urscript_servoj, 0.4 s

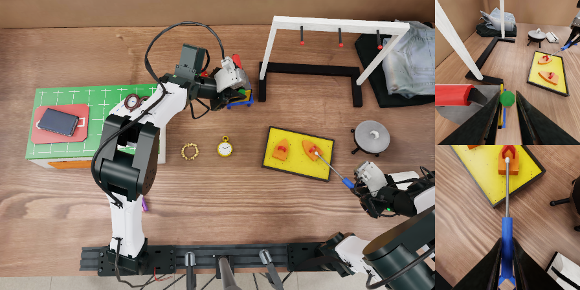R joints -54 83 36 -46 -30 -96, 175 -353 45, 38 33 -86, 64 -77 -1, 16. L joints -20 125 88 -16 51 45, 441 -38 118, 11 -86 -49, -99 -14 2, 24. Camera 25 35 903, 32 0 -95, -2 -100 0
servoj([-0.9480, 1.4501, 0.6223, -0.8037, -0.5312, -1.6729]) # right
rq_move(213) # right
servoj([-0.3424, 2.1764, 1.5285, -0.2715, 0.8932, 0.7802]) # left
rq_move(192) # left

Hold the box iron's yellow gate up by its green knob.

servoj([-0.9869, 1.3448, 0.7530, -1.0940, -0.5030, -1.6809]) # right
rq_move(255) # right
servoj([-0.3451, 2.1504, 1.5221, -0.2647, 0.8817, 0.7794]) # left
rq_move(143) # left
